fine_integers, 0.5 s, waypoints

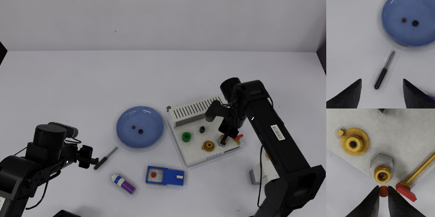R 313 -221 134, 0 0 -100, 86 -51 0, 11. L 209 248 221, 56 -14 -81, -25 -97 0, 48. Camera -45 -5 877, 52 2 -85, 2 -100 -1
31303,-22052,13436,27308,15468,26,1068,20901,24849,22063,29037,-3637,9289,4843

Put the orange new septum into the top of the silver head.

31413,-21913,12949,27249,15646,119,436,20904,24847,22059,29052,-3633,9268,4962
